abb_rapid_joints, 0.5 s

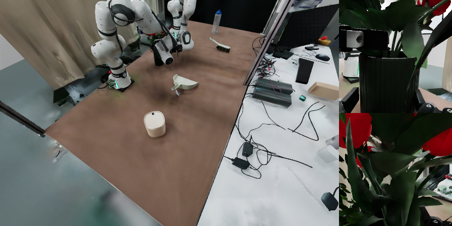R joints -12 28 52 -143 69 106 -154, 102 -84 219, -77 63 -1, 63 77 -1, 88. L joints -36 40 -18 -121 -93 103 161, 119 -68 139, -69 -73 0, -73 69 0, 85. Camera 887 -1142 830, -33 51 -79, 86 51 -3
T_ROB_R: MoveAbsJ [-12.2,27.6,52.1,-143.2,68.7,106.5,-153.9], vmax, fine, tool0;
T_ROB_R: g_MoveTo 88.4;
T_ROB_L: MoveAbsJ [-36.2,40.1,-18.0,-121.4,-92.5,103.5,161.0], vmax, fine, tool0;
T_ROB_L: g_MoveTo 84.6;

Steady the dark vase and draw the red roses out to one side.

T_ROB_R: MoveAbsJ [-13.0,28.5,54.5,-142.9,68.8,107.3,-153.8], vmax, fine, tool0;
T_ROB_L: MoveAbsJ [-36.3,40.6,-17.8,-121.2,-92.0,103.4,161.0], vmax, fine, tool0;
T_ROB_L: g_MoveTo 44.0;
